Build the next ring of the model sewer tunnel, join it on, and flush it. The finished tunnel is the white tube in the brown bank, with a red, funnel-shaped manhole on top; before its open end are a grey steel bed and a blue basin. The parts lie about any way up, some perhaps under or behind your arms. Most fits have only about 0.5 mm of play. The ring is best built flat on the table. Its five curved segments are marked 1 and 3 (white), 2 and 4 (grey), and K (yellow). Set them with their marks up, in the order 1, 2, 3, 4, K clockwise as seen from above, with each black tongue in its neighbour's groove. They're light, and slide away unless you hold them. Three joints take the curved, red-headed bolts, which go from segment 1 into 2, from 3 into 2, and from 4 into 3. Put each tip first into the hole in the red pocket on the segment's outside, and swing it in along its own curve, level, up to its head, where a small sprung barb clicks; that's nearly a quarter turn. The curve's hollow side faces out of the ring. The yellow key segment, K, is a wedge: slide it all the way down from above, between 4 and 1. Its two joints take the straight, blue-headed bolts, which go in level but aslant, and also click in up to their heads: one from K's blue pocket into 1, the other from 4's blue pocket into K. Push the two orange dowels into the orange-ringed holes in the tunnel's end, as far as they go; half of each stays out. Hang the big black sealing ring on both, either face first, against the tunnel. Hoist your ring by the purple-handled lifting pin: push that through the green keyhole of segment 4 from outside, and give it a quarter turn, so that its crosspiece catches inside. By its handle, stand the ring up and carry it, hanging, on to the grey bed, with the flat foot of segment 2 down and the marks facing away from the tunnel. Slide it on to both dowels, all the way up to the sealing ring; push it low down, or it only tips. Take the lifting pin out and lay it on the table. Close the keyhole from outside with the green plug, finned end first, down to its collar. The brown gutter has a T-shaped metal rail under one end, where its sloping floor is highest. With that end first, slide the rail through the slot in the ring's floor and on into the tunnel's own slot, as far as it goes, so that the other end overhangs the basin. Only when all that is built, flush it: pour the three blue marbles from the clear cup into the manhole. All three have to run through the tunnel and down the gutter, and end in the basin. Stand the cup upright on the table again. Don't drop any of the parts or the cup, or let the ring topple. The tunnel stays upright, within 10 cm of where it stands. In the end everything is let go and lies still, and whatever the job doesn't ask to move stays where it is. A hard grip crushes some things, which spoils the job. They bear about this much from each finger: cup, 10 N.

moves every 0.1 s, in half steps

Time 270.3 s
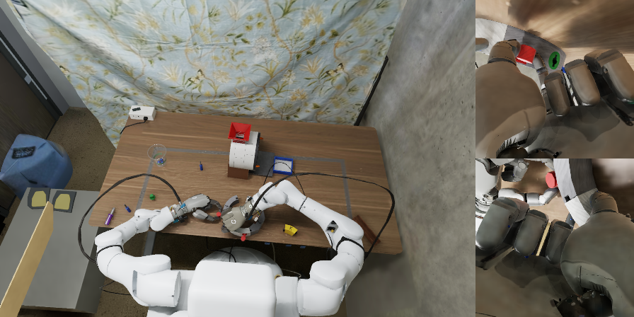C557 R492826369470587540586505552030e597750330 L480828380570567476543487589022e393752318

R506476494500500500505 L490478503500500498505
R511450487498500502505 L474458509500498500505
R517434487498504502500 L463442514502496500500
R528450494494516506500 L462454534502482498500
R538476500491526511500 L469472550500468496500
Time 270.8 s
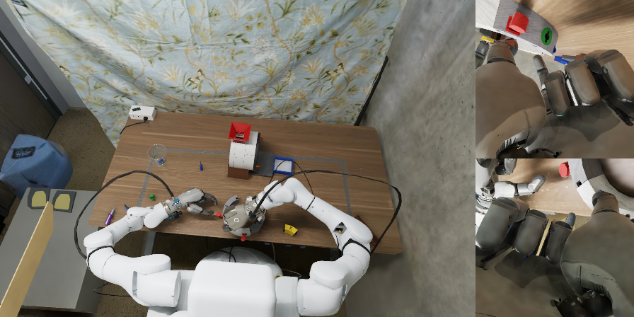C557 R494815366470587539587509548036e602748327 L474818384573565480537486592028e388745316

R546500497485534511500 L475488550498464494500
R546502495483536513500 L476492543498464494500
R546502495485534513500 L475492548500462494500
R548504495485534511500 L475492548500462494500
R546504493483534511500 L477492547498464494500
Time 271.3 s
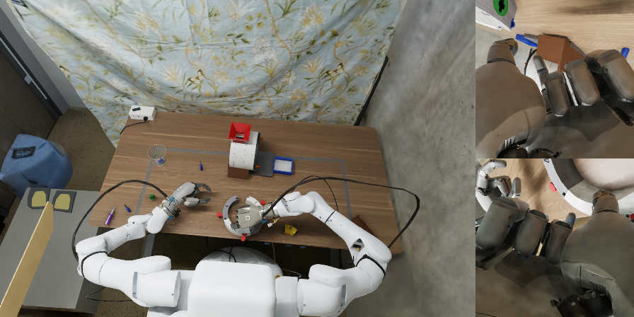C557 R505814366471589535596525515036e615748310 L467814400579560509500485599028e384743310

R546504493483534513500 L479492547498464494500
R546506493483534513500 L479488549500464494500
R546506491483534511500 L481490549498462492500
R546506491483534511500 L481488551498462492500e503518484
R543504490483534511500 L483488551500464494500e509524485
